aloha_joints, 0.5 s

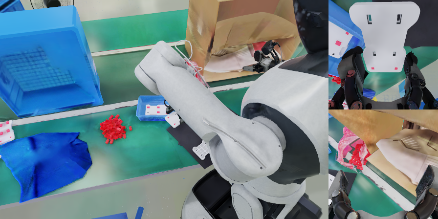R joints -119 -81 123 -126 -60 -34 22, 358 -348 215, 94 24 -24, 25 -97 -1, 120. L joints -22 -85 52 -89 -4 -14 -42, 379 94 91, 1 7 -100, -100 -3 -1, 68. Camera -57 514 976, 46 -37 -81, -62 -79 0
[-0.390, -1.475, 0.900, -1.562, -0.075, -0.236, -0.732, 0.56, -2.075, -1.415, 2.150, -2.202, -1.053, -0.600, 0.382, 1.00]

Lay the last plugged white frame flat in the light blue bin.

[-0.380, -1.469, 0.905, -1.337, 0.274, -0.630, -0.555, 0.38, -2.075, -1.415, 2.150, -2.202, -1.053, -0.600, 0.382, 1.00]
